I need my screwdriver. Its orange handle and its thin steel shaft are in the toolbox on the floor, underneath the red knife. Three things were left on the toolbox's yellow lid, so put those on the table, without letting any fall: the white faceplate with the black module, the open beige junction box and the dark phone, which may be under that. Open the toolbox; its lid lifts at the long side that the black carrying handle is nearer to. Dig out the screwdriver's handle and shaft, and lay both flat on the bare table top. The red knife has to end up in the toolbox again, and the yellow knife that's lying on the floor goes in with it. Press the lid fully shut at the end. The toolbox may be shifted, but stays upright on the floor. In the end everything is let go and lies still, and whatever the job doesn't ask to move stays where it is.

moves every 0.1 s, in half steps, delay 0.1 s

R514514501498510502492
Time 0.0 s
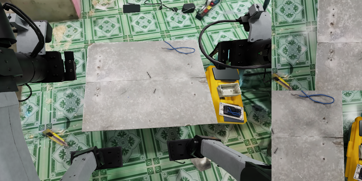C573 R572593308491589544599504513098 L451594291494588547599501510098

R528528503494520504492
R544542504492532506500
R560548505490544506500
R566554503488550507500
R568556505488552507500
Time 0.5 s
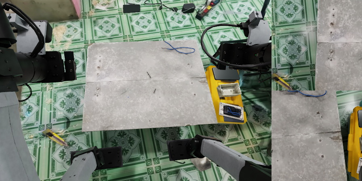C573 R580603309495592538599508493091 L451594291494588547599501510098

R568560505488552507500
R568560503488552507500
R570558503486554505500
R570558503486554505500
R570558503486554505500
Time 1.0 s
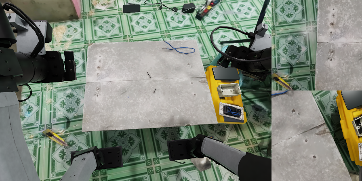C573 R593616310501596529592510461091 L451594291494588547599501510098

R570560501486554505500
R570558501488554505500
R572560500488556505500
R572560500486556505500
R570560499486554505500
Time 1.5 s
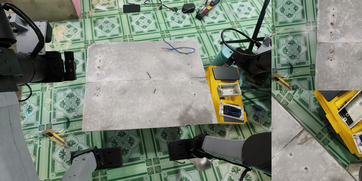C573 R605629311504598518574509433091 L451594291494588547599501510098

R570560499486554505500
R572556502488554503500
R574552504488556501500
R576548508488556499500
R579542514490556498500
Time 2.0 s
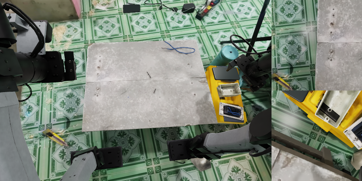C573 R616643310502600504551503414091 L451594291494588547599501510098

R581540514492556498500
R574544512494550498500
R562544511496542496500
R550538508496534496500
R542526510498528494500
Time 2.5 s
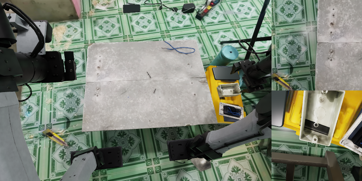C573 R625655311499600496527496404091 L451594291494588547599501510098

R536520510500522494500
R530514507500518492500
R526512505500514492500
R524512503500512494500
R520516499498510496500
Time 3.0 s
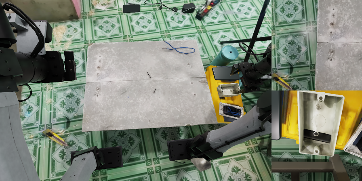C573 R628659312499600496519496402091 L451594291494588547599501510098

R518520497498510496500
R516520495498510496500
R514518493496510498500
R512516491494508498500
R512512491496508498500
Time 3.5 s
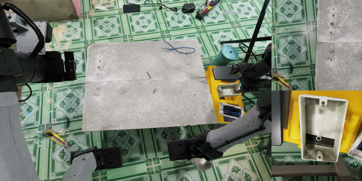C573 R628662313499600496516496401091 L451594291494588547599501510098

R512506493498506496500
R512506493498506496500
R512504491496506498500
R512502493498506498500
R514502493498506496500
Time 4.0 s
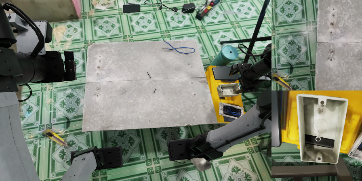C573 R628663313500600496515496401091 L451594291494588547599501510098

R514502493498506496500
R512502493498506496500
R512502493498504496500
R512502493498504498500
R512502493496504498500
R512502493498504496500
R514502495498504496500
R512502493498504496500
R512502495498504496500
R512502493498504498500
R512500493498504496500
R512500495498504496500
R512500495498504496500
R512500495498504496500
R512502495498504496500
R512500495498504496500
R510500494
R510500494
R510500494
R522522491498506498500
R533544486498506498500
R531564481496506500500
R517568479494502502500
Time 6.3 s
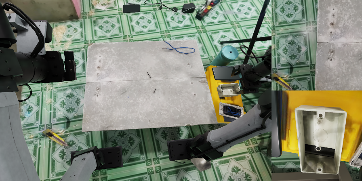C573 R633669312501600497511497401091 L451594291494588547599501510098

R509548486
R504538490
R504536492
R502538490
R501536488
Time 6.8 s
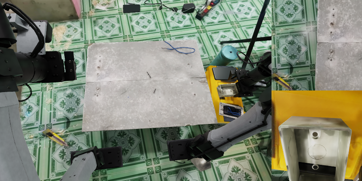C573 R634677311501600496511496401091 L451594291494588547599501510098

R502530490
R502526492
R502524492
R502524492
R502526492
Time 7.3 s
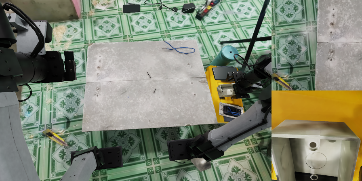C573 R634680311501600496511496401091 L451594291494588547599501510098

R502520492
R502514490
R502510492
R502508492
R502508494
R502508494498498500460
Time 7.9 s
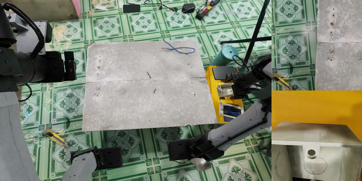C573 R634682310501600496511496401080 L451594291494588547599501510098

R502508494498498500460
R502508494498498500460
R502508494496498500460
R502508494496498500460
R502508494498498500460
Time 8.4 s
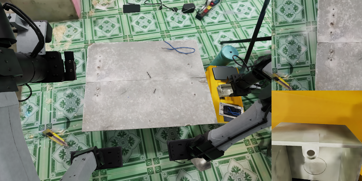C573 R634682311501600496511496401063 L451594291494588547599501510098

R502508494
R502508494
R502508494
R502508494
R502508494
R502508494
R500508494
R502506494
R500474496
R498440498
R492396506500496500490
R493354524506496496490
R481332551517494489490
R489368556521494485490
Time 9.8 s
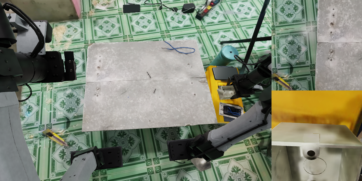C573 R630669307495599488513489401063 L451594291494588547599501510098

R461380554519494487490
R442408545512498493490
R430414547514500495490
R427418553518500493490
R446430541516504495490
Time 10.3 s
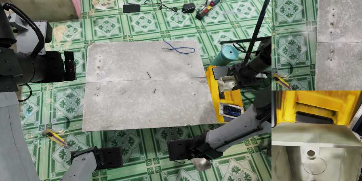C573 R618657313498600491519491402063 L451594291494588547599501510098

R440440537514504497490
R428448537514504497490
R418448538514504497490
R431452529514504499490
R429458523512504501490
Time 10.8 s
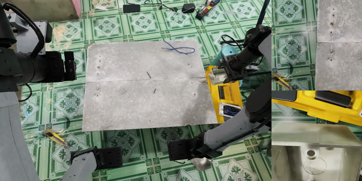C573 R605652319501600494522494403063 L451594291494588547599501510098

R421460520510504502490
R409458522508504502490
R423460520510504502490
R427458522512504503490
R421454526512504503490
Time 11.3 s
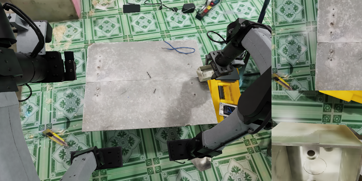C573 R590652322500600493524493403063 L451594291494588547599501510098

R413450528512504503490
R427450528514504503490
R428450535516506503490
R422450534514504503490
R412450538514504503490
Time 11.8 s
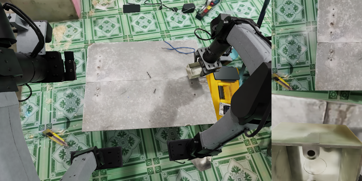C573 R577649325501600493526493404063 L451594291494588547599501510098

R424458532512504505490
R427466528510504504490
R419470528506504504490
R410470532506504504490
R423472528508504504490
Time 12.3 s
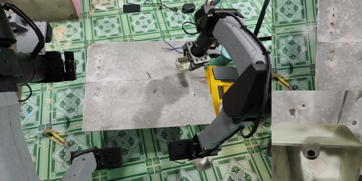C573 R561645330501600497529497404063 L451594291494588547599501510098

R425472526508504506490
R419468526506504506490
R408468530506502506490
R421472522506502506490
R421474522506504506490
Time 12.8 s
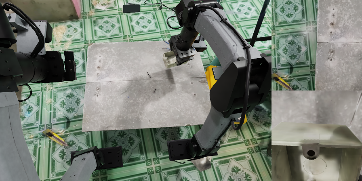C573 R548643334500600498531498405063 L451594291494588547599501510098

R417472522506504506490
R407470527506502506490
R421474518504502506490
R423490518506502506490
R421504520506502506490
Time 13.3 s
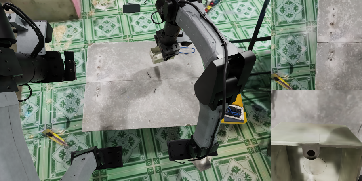C573 R534642337500600499533499406063 L451594291494588547599501510098

R413514522504502506490
R429508515504502504490
R448522507504502504490
R462528506506504506490
R470538505504502504490
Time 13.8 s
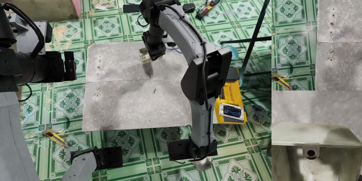C573 R523650342499600502534502406063 L451594291494588547599501510098

R478540493
R482536493
R484530491
R485524489
R484516491
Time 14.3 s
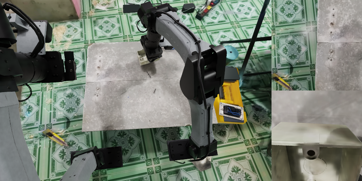C573 R523658342499600501534501406063 L451594291494588547599501510098

R484512491
R484514491
R484516491
R486516491
R486512491
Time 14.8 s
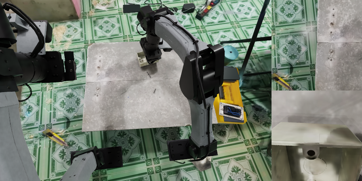C573 R523661342499600501534502406063 L451594291494588547599501510098

R486506491
R484502493
R484500493
R484498493
R484498493
R484498493
R484498493
R484498493
R486498493
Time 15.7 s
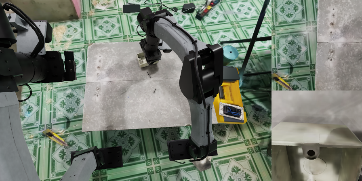C573 R522662341499600501534501406063 L451594291494588547599501510098

R490498496
R496498500
hold
hold
R500498500500500502527
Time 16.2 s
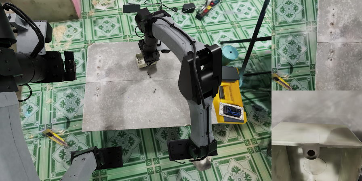C573 R521662341499600501534501406065 L451594291494588547599501510098

R500498500500500502527
R500498500500500502521
hold
hold
hold
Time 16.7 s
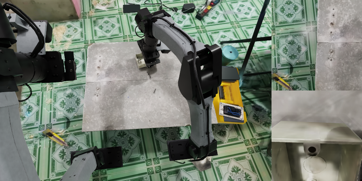C573 R521662341498600500534501406088 L451594291494588547599501510098

R500466500500502500500
R500434500500504500500
R508390500502508502500
R514366507508512504500
R534388496510512504478
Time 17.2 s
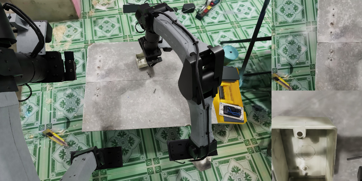C573 R522650337501600495532495405083 L451594291494588547599501510098

R557412491514514505478
R577428478510516502490
R559446483508512502500
R557464483508510502500
R563480475506510502500
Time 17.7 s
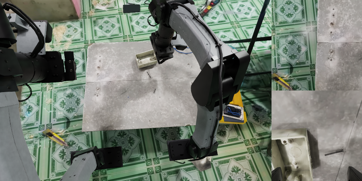C573 R534643333499600496523496403067 L451594291494588547599501510098

R580484464506510500500
R563476477508506500500
R561474475508504500500
R565480473508504500500
R582484466506506500500
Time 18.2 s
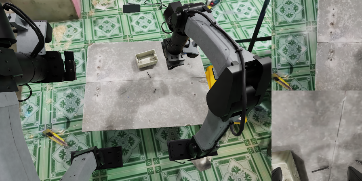C573 R547645326499600495516496401067 L451594291494588547599501510098

R563480477508504500500
R561480477508502498500
R565484473506502498500
R582488466506506498500
R563484479508504498500
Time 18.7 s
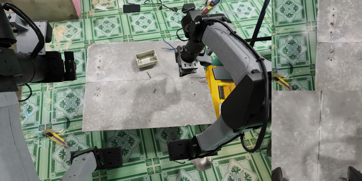C573 R559646320499600495510495401067 L451594291494588547599501510098

R561484475506502496500
R567488473506502496500
R584490466506504496500
R565486477508502496500
R563486475506500494500
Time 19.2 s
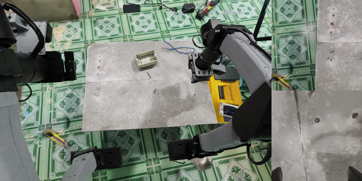C573 R573647313498600495504495400067 L451594291494588547599501510098

R569490471506500494500
R586494464504504494500
R565490475506502494500
R563490475506500494500
R570490469506500494500
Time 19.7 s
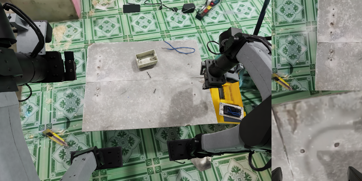C573 R585649307497600495498495400067 L451594291494588547599501510098

R584492462504502494500
R563490473504500492500
R563492473504498492500
R570492469504500492500
R586492460502504492500
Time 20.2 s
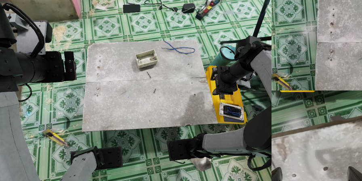C573 R599651301497600495492495400067 L451594291494588547599501510098

R563490471502500492500
R563492471502498492500
R570494467502498492500
R584498458500502492500
R562496467500500494500
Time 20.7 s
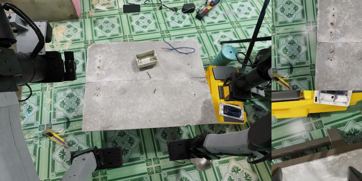C573 R611651296498600497486497401067 L451594291494588547599501510098

R562500467498498494500
R568504465498500496500
R582506458496502496500
R565502471496500494500
R565506479498498492500
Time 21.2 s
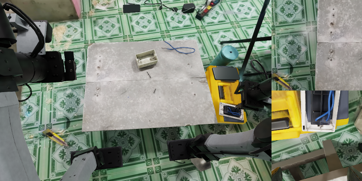C573 R622654287497600495481494402067 L451594291494588547599501510098

R567510483500500490500
R569514479500502492500
R561510481500500492500
R545500488500498494500
R532504496500496492500
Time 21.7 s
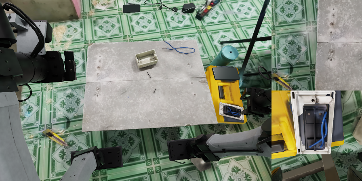C573 R631659284498600496479496402067 L451594291494588547599501510098

R526508501500498492500
R522512499498498494500
R512516491
R511516489
R509516486
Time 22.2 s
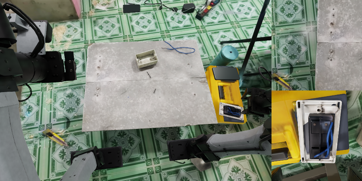C573 R633662285500600497479497402067 L451594291494588547599501510098

R509518486
R507518486
R507512486
R507504488
R509500488
